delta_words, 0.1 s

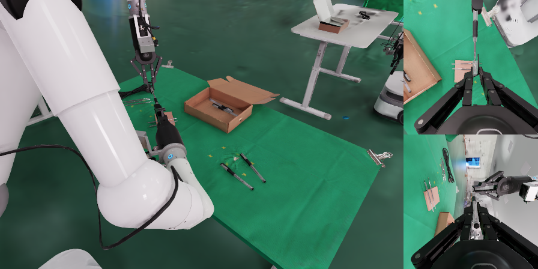R -151 490 744, -31 1 95, 0 -100 1, 8. L -191 482 871, 10 94 -33, -95 -1 -31, 13. Camera 663, 0 63 77, 100 0 0

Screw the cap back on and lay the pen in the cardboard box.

R left 7 away 16 tipaway 0 close 8 L close 13
